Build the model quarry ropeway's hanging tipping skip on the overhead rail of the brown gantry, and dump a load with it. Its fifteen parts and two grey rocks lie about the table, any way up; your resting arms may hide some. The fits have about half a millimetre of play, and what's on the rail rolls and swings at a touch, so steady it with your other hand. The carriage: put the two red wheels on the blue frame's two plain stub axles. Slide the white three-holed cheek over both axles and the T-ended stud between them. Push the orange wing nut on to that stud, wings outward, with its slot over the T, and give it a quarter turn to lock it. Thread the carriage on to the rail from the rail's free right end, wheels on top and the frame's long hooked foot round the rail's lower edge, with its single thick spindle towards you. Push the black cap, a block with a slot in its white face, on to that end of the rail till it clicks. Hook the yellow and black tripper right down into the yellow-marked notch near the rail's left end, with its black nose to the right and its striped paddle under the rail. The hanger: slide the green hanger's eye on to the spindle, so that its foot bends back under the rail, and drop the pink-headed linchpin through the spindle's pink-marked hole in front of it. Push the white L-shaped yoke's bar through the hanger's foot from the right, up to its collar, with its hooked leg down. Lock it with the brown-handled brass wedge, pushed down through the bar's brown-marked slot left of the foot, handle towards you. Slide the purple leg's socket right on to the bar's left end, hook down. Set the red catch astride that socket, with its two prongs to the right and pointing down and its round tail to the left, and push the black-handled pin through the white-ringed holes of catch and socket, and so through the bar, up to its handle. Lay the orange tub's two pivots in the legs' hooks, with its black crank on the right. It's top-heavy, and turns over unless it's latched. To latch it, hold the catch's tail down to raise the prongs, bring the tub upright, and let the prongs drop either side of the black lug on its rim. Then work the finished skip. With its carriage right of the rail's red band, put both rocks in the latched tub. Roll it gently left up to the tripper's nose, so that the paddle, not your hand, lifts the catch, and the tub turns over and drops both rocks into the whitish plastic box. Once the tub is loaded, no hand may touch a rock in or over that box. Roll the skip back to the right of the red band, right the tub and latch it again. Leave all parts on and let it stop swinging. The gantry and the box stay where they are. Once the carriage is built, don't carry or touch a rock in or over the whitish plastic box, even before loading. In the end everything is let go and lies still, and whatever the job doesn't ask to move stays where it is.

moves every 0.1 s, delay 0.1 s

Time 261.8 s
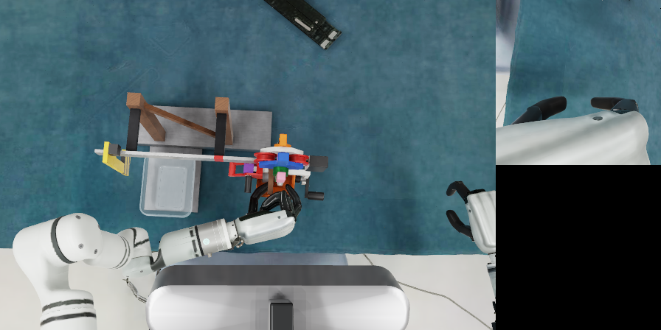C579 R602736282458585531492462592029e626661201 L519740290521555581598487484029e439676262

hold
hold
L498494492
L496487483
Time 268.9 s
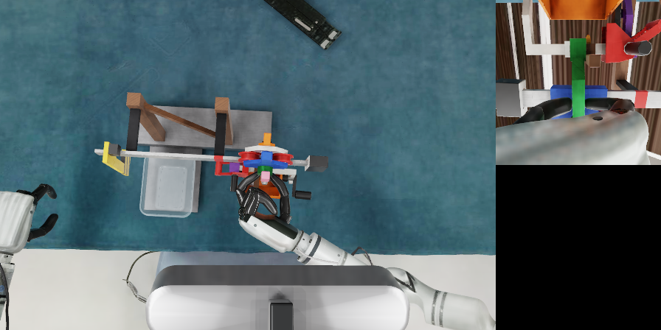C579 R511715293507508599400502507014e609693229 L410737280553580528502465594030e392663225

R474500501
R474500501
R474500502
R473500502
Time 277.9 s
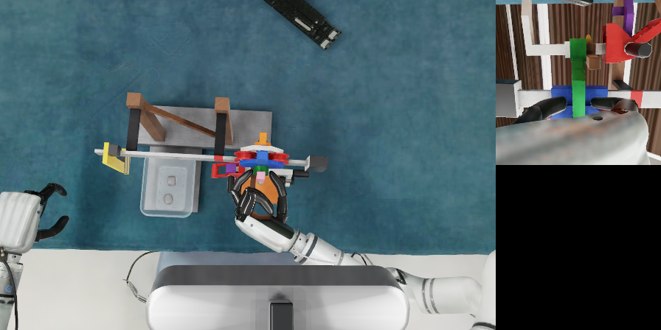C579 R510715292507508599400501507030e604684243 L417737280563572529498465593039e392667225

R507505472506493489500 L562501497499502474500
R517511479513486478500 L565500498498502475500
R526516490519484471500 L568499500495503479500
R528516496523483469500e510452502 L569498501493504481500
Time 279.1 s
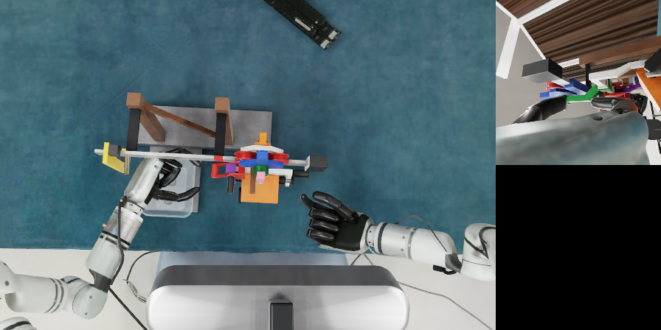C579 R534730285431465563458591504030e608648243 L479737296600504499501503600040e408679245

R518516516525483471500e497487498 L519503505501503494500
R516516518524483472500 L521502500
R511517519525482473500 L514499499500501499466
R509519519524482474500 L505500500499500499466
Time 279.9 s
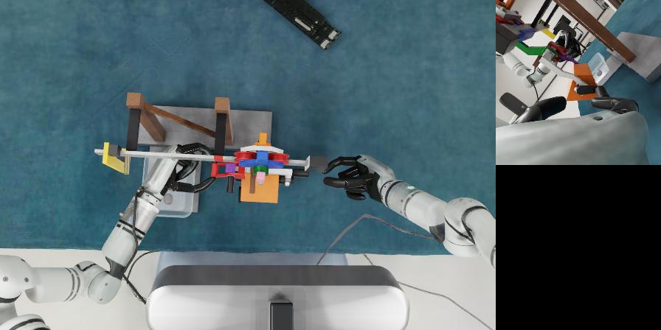C579 R544747297401511502510575565030e610652242 L487738298600497495506502600026e412685246

R485522508517490492500
R479518506512494496500
R477511501506497498500
R478507500
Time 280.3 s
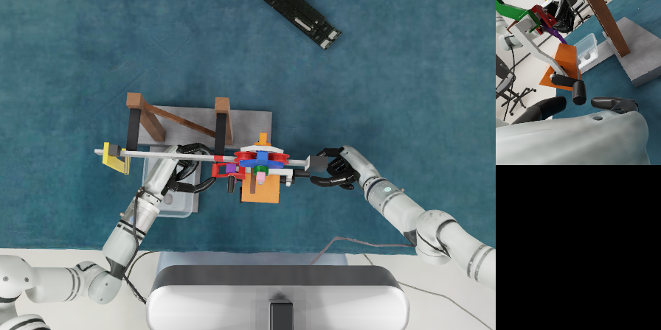C579 R538756300403524492507558581030e613669239 L487738298600496495505502600026e412685246

R486502500501500500466
R493499500501499501466
R500499502501500500490
R500500501500500500490
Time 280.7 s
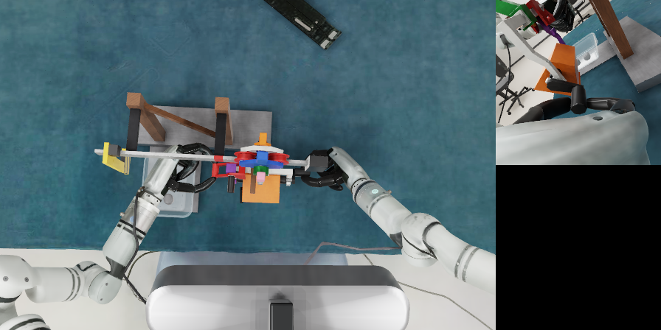C579 R534757300403524491507557582016e611673240 L487738298600496495506502600026e412685246

R500500501500500500490
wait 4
L501501499499499495490
L502502499498498491490
R501502496501500499490 L503503499499498489490
R501504493502500498490 L503503499500499489490
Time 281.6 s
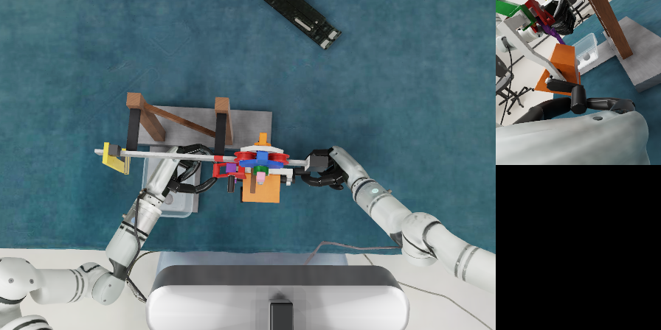C579 R534757300403525491507556582016e611673240 L488739298599488496504504600026e413688244

R500504488 L503502499500499490490
R499503486 L503502499500499490490
R499501486 L503502499500500489490
R499498486 L503502499500500490490
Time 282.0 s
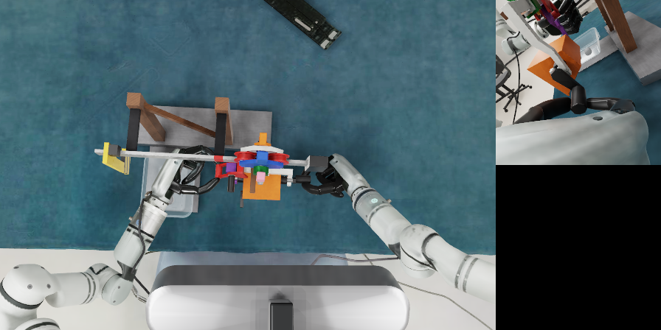C579 R534758296404526492508555583016e613675237 L489740298596473497504505600025e417696242

R498495487 L503501499500499490490
R498494488 L503501499500499490490
R499492489 L503501498501500491490
R500490490 L503501498501500492490
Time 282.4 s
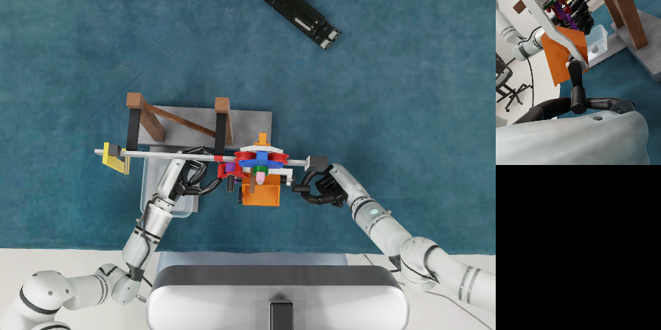C579 R533757290404526492508555583016e614676235 L490741298591459498504505600025e421703239

R500493495 L502500499500500495490
R500493497
R499492497
R499492497
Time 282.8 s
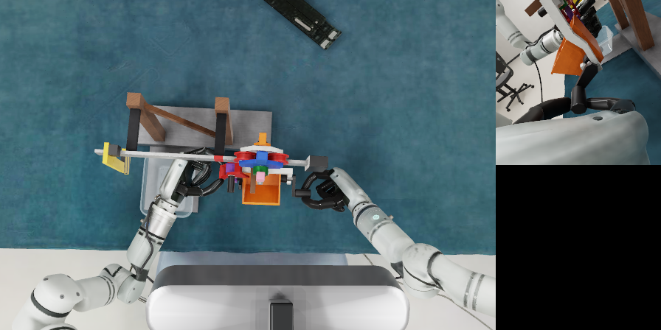C579 R533754288404526492508555583016e616674233 L491741298589454498505505600025e424706238

R500495498
R500494499
R500493500
R499492500
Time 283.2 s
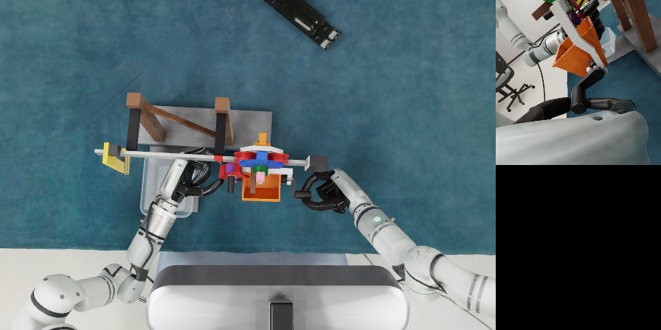C579 R533752287404526492508555583016e616672233 L491741298589454498505505600025e424706238

R499493500
R500496500
R500498500
hold
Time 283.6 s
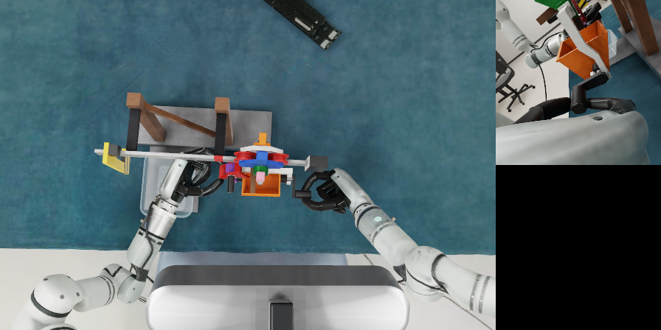C579 R533750287404526492508555583016e616670234 L491741298589454498505505600025e423705238

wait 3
L499499500500499504490
L498499500500499508490
L495499501500500509490
L496499501500501509490
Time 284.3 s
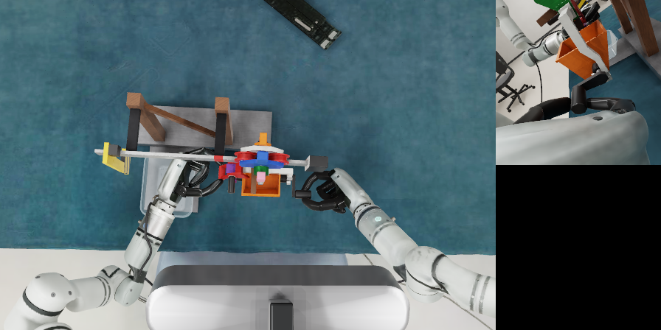C579 R533750287404526492508555583016e616670234 L490741298592461499503504600025e421703239

L497498501499500510490
L497498501499500511490
L497498501500501510490
L497498501500501510490
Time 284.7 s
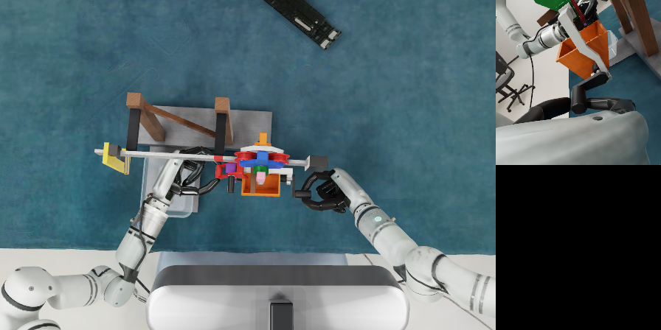C579 R533750287404526492508555583016e616670234 L489740298597475498503505600025e416695241

L497498500500501511490
L497497500500501511490
L497498500500500509490
L498498500499500508490
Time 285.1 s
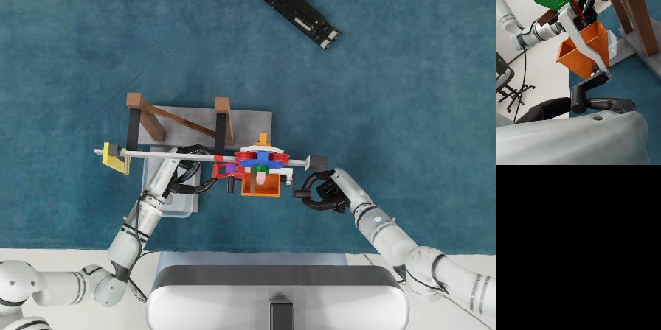C579 R533750287404526492508555583016e616670234 L487738298599489498503504600025e412688244

L499499501499500505490
hold
hold
hold
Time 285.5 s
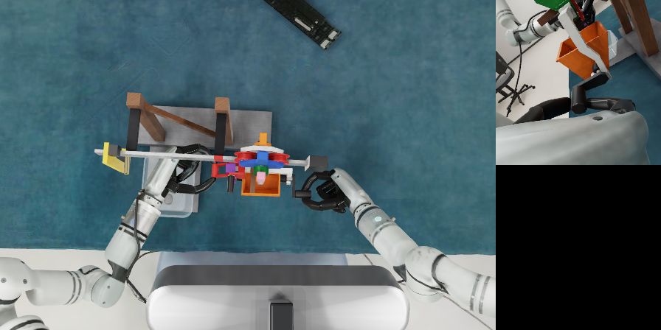C579 R533750287404526492508555583016e616670234 L487738298600495498502505600025e411685245

L500501500500501500526
L500501500500501500526
L500501499500500501514
L501500499500500501505
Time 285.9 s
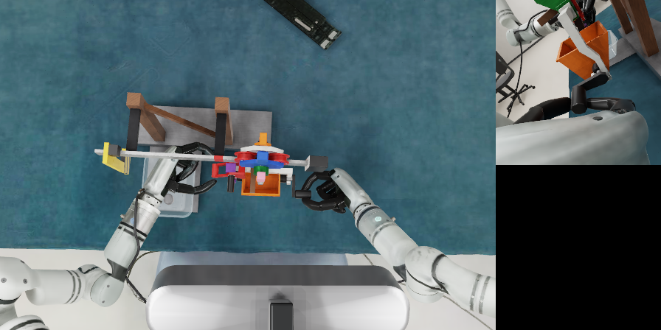C579 R533750287404526492508555583016e616670234 L487738298600495497503505600038e411685245

hold
hold
hold
L492501500
L483501500
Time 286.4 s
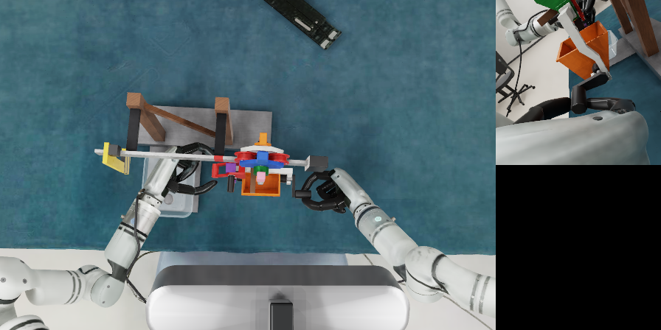C579 R533750287404526492508555583016e616670234 L487738298600495497503505600039e411685245

R500500500500500500527 L481502500
R500500500500500500527 L484502500
R500500500500500500515 L491501500
R500500500500500500505 L496501500
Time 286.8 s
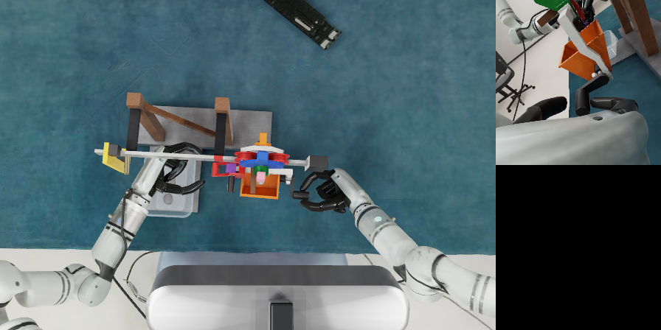C579 R533750287404526492508555583029e616670234 L481738298600495497503505600039e409683244

R506498501
R510497501
R511497502
R508498501
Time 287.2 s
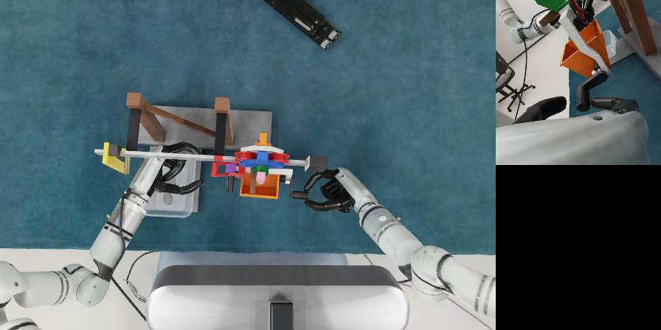C579 R535749287404526492508555583030e617668232 L480738298600495497503505600039e409683244

R505499501
R504499501
R505498501
R506497501
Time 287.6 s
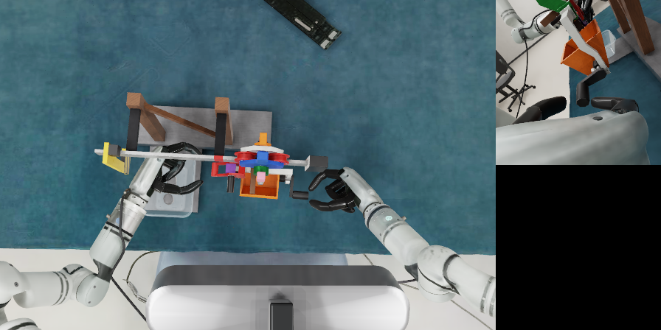C579 R538748287404526492508555583030e618667231 L480738298600495497503505600039e409683243

R507497502
R504498501
R502500501
hold
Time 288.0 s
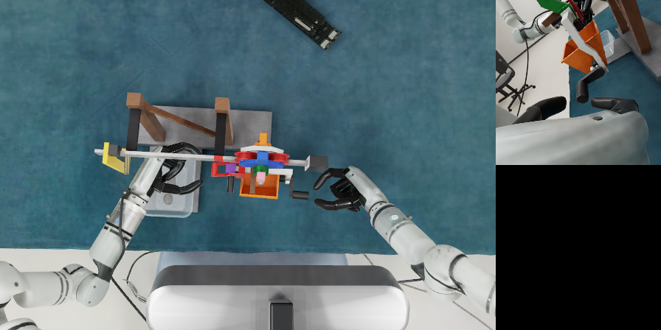C579 R540748288404526492508555583030e619665230 L480738298600495497503505600039e409683243

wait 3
R511499500503496498500 L499501491499497501500
R522498500506492496500 L497502483499493503500
R540496501512488492500 L490501472498490507500
R548493501516485489500 L484499464498488510500
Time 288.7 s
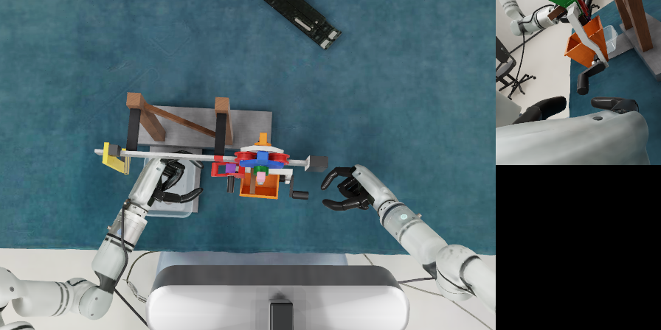C579 R546747287406531485503549587030e621664224 L479739293600501503497505600039e406683241

R553491500520487485500 L469495463500491516500
R551487499524488483500 L457492465503496521500
R547486497526491483500 L448488476507501524500
R545486496528495482500 L446487484508505525500
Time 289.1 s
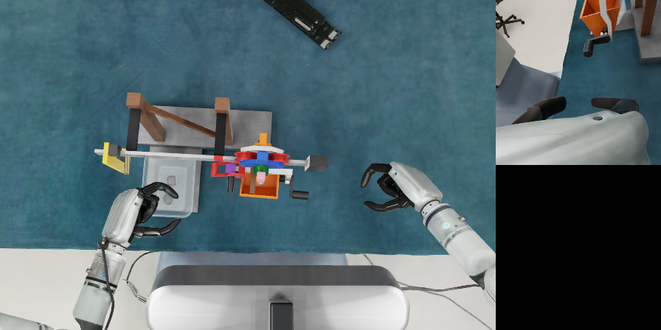C579 R566743287420557481491520598030e625668202 L466737278596527512488499599039e399678233

R544488495527499482500 L442488493511506525500
R543488495527501483500 L442491497512507524500
R542490494524503485500 L441495502511505524500
R541492494520506488500 L441497505511503522500
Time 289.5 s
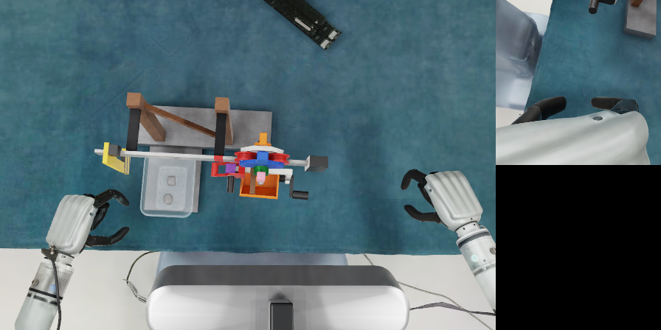C579 R585739285442581505487484598030e613688175 L442733275581557511499482598039e393663228

R536494495516506491500 L444501507510499519500
R532495495513505494500 L449505508508497517500
R524496496509504496500 L458507508506495513500
R519498497506504497500 L465507508505494510500
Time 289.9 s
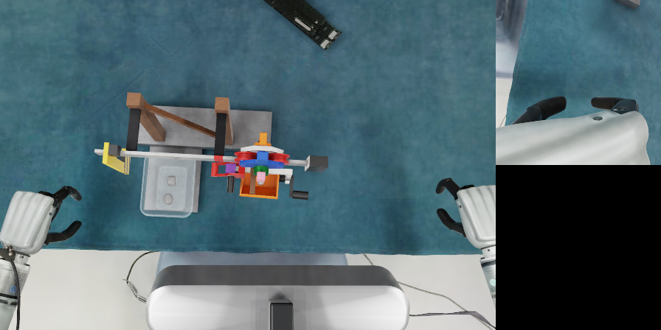C579 R599737282455585527490465593030e597703167 L420734278563575521505470595039e392660224

R509499498503502499500 L475506505503495507500
R502499499 L480505504502496506500
R499499500 L490503503501498503500
L497501502
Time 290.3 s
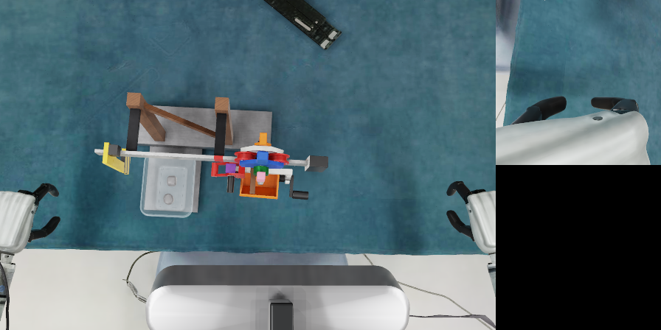C579 R603737282458585531491462592030e594705167 L410737280553580527503466594039e391662222

Le498500496
Le498500496
hold
hold
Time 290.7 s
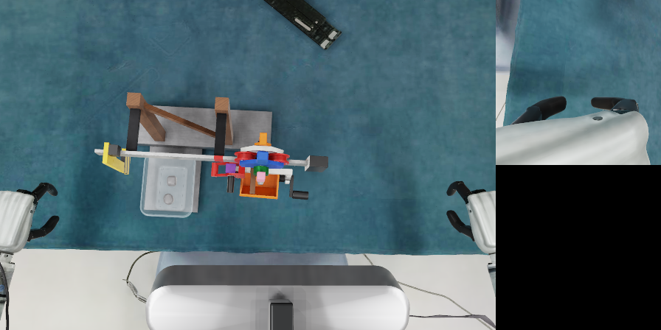C579 R603736282458585531492462592030e594705167 L410737280553580528502466594039e391662222

hold
hold
hold
hold
hold
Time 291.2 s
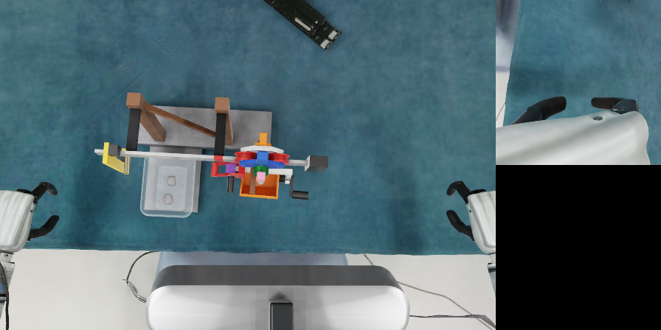C579 R603736282457585531492462592030e594705167 L410737281553580528502466594039e391662222

hold
hold
hold
hold
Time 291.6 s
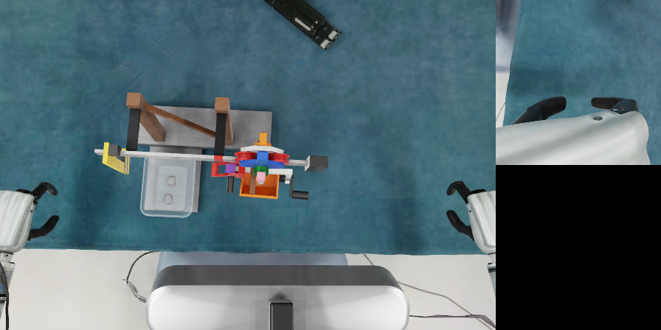C579 R603736282457585531492462592030e594705167 L410737281553580528502466594039e390662221

hold
hold
hold
hold
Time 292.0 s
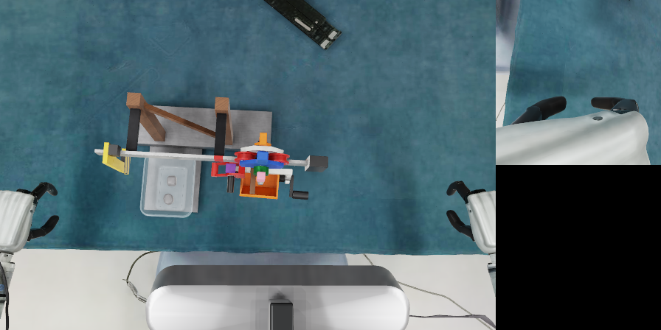C579 R603736282457585531492462592031e594705167 L410737281553580528502466594039e390662221

done
